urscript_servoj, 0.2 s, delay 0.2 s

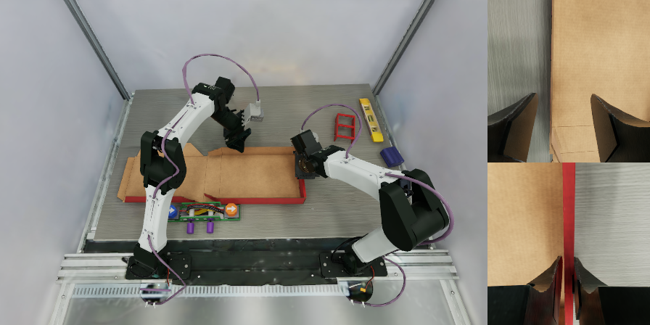R joints 27 90 53 -27 13 25, 302 -175 43, 47 -1 -88, -2 -100 1, 8. L joints -25 131 123 -69 39 58, 405 35 107, -11 -64 -76, -99 -2 16, 60. Camera -112 24 853, 50 1 -87, -1 -100 -2
servoj([0.4680, 1.5746, 0.9249, -0.4797, 0.2263, 0.4404]) # right
rq_move(232) # right
servoj([-0.4305, 2.2910, 2.1444, -1.2087, 0.6724, 1.0107]) # left
rq_move(90) # left

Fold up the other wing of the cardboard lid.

servoj([0.4441, 1.6482, 1.0197, -0.4723, 0.2200, 0.4227]) # right
rq_move(255) # right
servoj([-0.3150, 2.2719, 2.2483, -1.3828, 0.5207, 1.2340]) # left
rq_move(66) # left
